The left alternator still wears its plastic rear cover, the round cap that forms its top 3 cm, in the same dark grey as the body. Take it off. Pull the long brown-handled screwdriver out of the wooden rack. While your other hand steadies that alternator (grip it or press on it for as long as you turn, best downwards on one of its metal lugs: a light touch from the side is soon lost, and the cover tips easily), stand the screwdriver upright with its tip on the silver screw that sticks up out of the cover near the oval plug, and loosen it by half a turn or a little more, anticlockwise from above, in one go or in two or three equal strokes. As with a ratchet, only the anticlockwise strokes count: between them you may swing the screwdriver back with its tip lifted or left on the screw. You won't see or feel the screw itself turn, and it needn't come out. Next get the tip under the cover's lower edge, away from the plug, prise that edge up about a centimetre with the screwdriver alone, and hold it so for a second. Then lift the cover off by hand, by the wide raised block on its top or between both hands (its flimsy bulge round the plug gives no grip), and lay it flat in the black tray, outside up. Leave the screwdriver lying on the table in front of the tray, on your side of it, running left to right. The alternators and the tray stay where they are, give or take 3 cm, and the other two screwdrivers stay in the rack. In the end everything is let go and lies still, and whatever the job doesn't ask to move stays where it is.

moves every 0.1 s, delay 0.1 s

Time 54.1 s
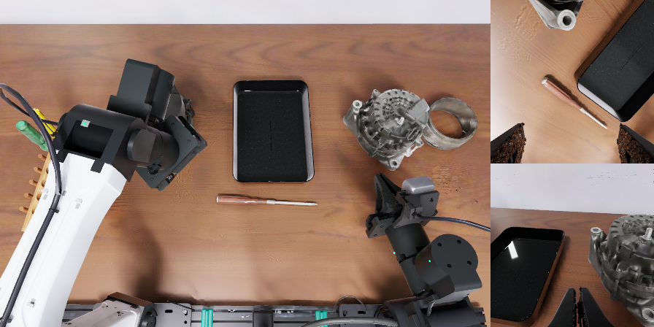C572 R565653297479521595598502521000 L474647308517595526578471556066

L448500557511527528508
L450500560511526527505
L456501553509524524506
L460502546506521522500
L469503534504517518500
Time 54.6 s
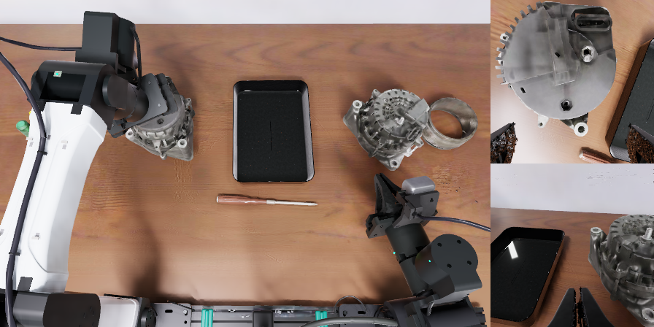C572 R565653297479521595598502521000 L457645330501592539595488528076

L475503528503513514500
L483504517501509510500
L487504511499505507500
L490505508499502505500
L491505507499501504500
